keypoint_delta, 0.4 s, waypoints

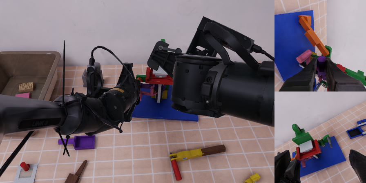R 97 321 368, 12 60 79, 89 28 -35, 100. L -18 443 433, 26 52 82, 5 -85 52, 16. Camera 543, -2 73 68, 100 3 0

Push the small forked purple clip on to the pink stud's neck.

R500500500496498502504501499 L504501498498511494500484511
